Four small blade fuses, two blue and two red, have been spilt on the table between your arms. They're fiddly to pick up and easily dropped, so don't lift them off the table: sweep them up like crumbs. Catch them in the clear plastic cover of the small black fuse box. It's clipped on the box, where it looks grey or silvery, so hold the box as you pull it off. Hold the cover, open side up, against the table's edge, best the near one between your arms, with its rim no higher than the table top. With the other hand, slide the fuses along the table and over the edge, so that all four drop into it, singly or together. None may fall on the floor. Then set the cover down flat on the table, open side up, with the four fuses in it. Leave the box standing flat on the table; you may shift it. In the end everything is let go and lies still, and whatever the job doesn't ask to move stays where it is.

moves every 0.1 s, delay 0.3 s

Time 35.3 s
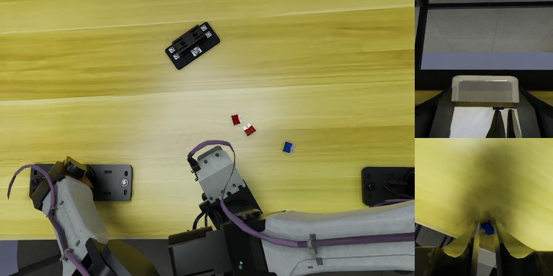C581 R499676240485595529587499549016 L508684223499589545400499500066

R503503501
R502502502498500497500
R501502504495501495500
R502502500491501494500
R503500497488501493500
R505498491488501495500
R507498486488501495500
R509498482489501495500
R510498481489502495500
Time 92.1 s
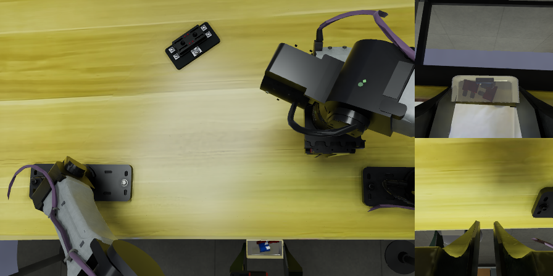C581 R532658266501600499600499498015 L511684223502588547400503500066

L501513498
L501507494500500501490
L500496489
L499484483
L502472481498500502490
L503465480495501503490
L503473490494501502490
L503482498493501501490
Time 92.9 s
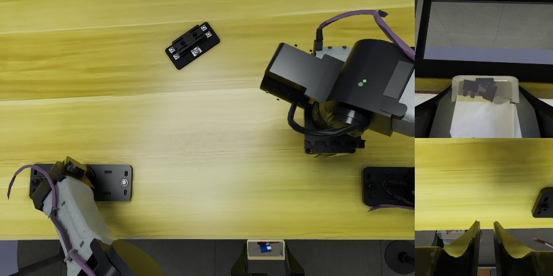C581 R532658266501600499600499498015 L512678223502587549400503499066

L504492511493501500490
L505500521493502499490
L506506524493503499490
L512510520491504496490
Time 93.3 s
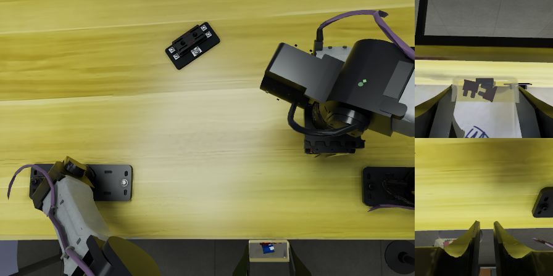C581 R532658266501600499600499498015 L512669227499586550400500498066

L518515509489504493490
L520518501489505492490
L520529490490505494490
L518537483491505496490
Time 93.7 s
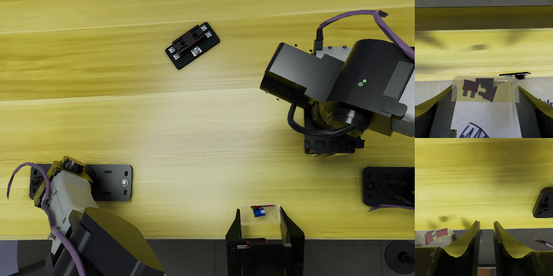C581 R532658266501600499600499498015 L508668244493584553400495496066

L517537478491504496490
L515538478491503496490
L512530478491503497490
L510521477491502496490
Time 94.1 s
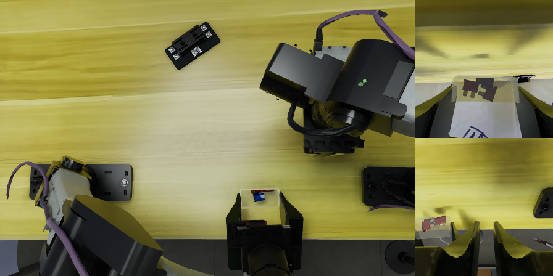C581 R532658266501600499600499498015 L509671246495585553400496498066

L510517477491502496490
L510515476491502496490
L510515476491502496490
L511515477491502496490
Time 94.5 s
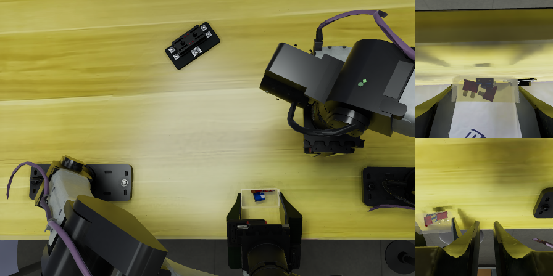C581 R532658266501600499600499498015 L509673246495585553400495498066

L511515477491502496490
L511515477491502496490
L511515477491502496490
L511515477491502496490
L511515478491502496490
L509514480492501496490
L508512485493501497490
L506509491496500499490
L504506496
L502503498
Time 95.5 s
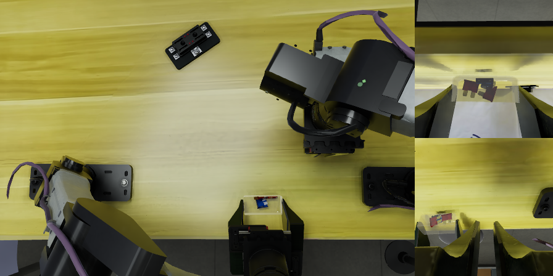C581 R532658266501600499600499498015 L510675242499588548400499499066

hold
hold
hold
L499501501
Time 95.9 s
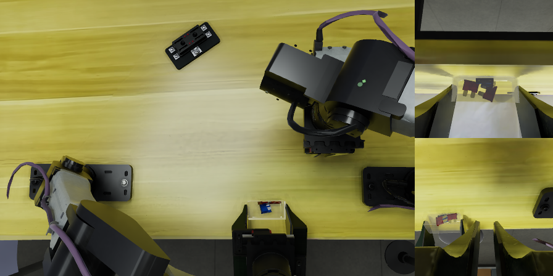C581 R532658266501600499600499498015 L512676241499589546400500499066

L499501501
L498502501
L498501501
L498501501
L498501501
L498501501
L498501501
L498501501
L498501501
L499501501500500500521
L499501500500500500521
L500500500500500500519
L501497500
L501494499
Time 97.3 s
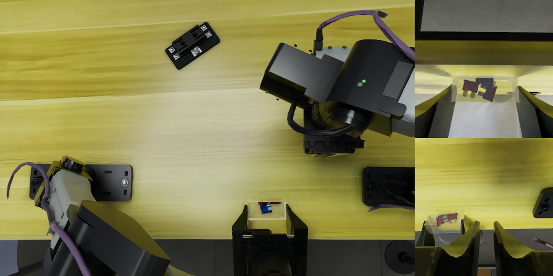C581 R532658266501600499600499498015 L511677240499589546400499499085

L501491498
L501483495
L501474492
L501460488
L500449486
L497444487
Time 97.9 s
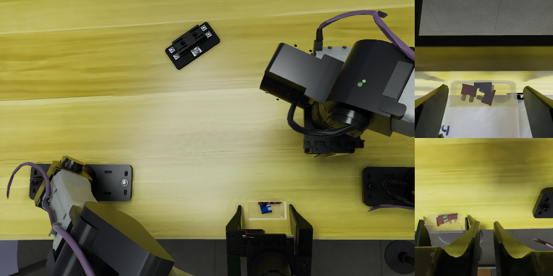C581 R532658266501600499600499498015 L512676240498589546400498500086

L494442490
L491451495
L491460499
L490471503
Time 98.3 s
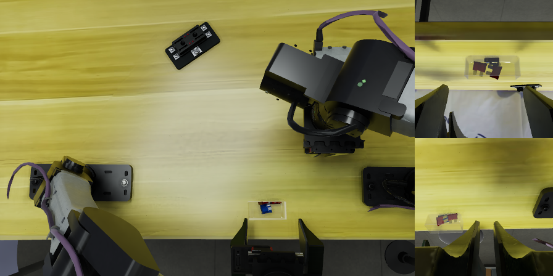C581 R532658266501600499600499498015 L514664233501589545400500501086

L492477503
L494480502
L496481501
L497481501
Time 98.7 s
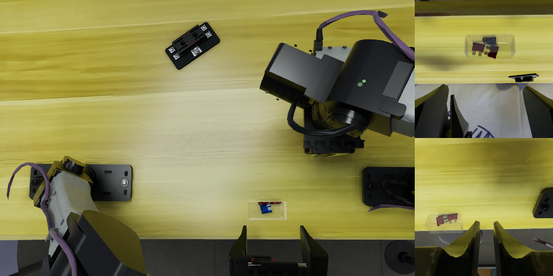C581 R532658266501600499600499498015 L513660233498589546400498501086

L497481501499499497500
L498483500499499497500
L499485500499499497500
L500488500
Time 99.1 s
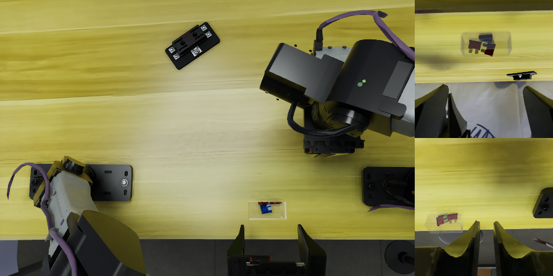C581 R532658266501600499600499498015 L512659233497588547400497500086

L500493501
L500498501
hold
hold
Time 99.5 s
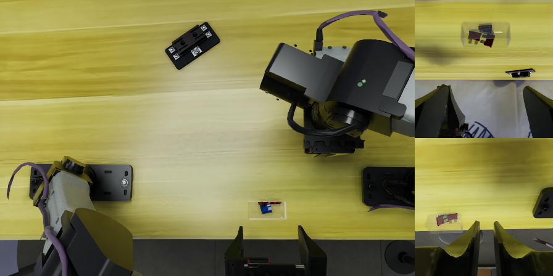C581 R532658266501600499600499498015 L512655233499589546400499499086

hold
hold
hold
hold
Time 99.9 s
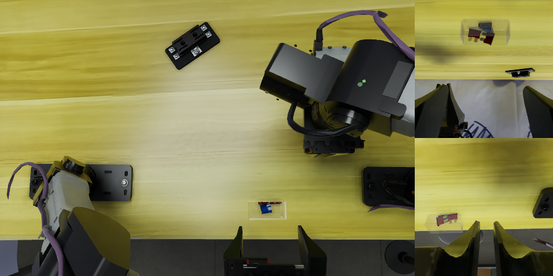C581 R532658266501600499600499498015 L512655233499589546400499499086

hold
hold
hold
hold
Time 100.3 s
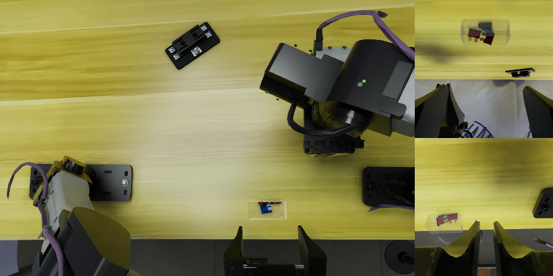C581 R532658266501600499600499498015 L512655233499589546400499499086

hold
hold
hold
hold
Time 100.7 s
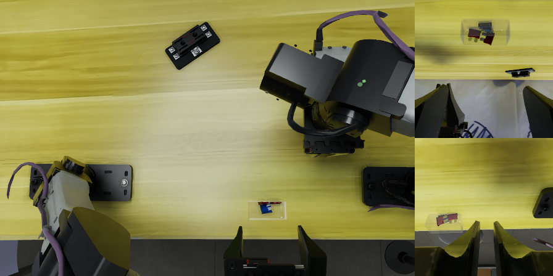C581 R532658266501600499600499498015 L512655233499589546400499499086

done
